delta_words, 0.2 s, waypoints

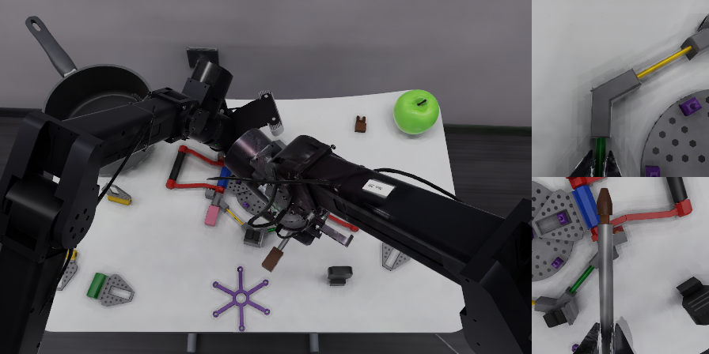R 59 733 266, 12 98 16, 83 -1 -55, 7. L -6 827 442, 57 81 16, 27 0 -96, 6. Camera 841, 1 91 42, 100 -2 0

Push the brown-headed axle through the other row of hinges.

R left 10 down 36 near 43 tipaway 1 ccw 10 close 7 L left 6 down 11 near 7 tipnear 2 tipleft 2 close 6
